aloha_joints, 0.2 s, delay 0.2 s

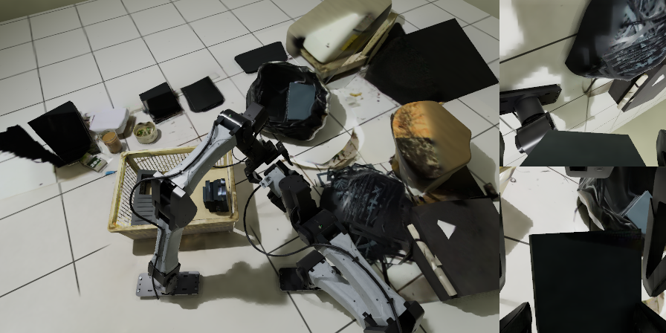R joints 33 38 43 -37 22 -26, 239 -148 249, 87 12 -48, 41 -73 55, 62. L joints -40 118 124 -80 40 -65, 267 -131 245, -26 -62 -74, 41 -76 50, 97. Camera -181 -49 972, 55 0 -84, -3 -100 -2
[-0.694, 2.063, 2.157, -1.403, 0.698, -1.127, 0.99, 0.580, 0.656, 0.748, -0.641, 0.383, -0.454, 0.63]

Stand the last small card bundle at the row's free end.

[-0.691, 2.004, 2.144, -1.393, 0.684, -1.152, 1.00, 0.591, 0.651, 0.749, -0.643, 0.403, -0.447, 0.45]
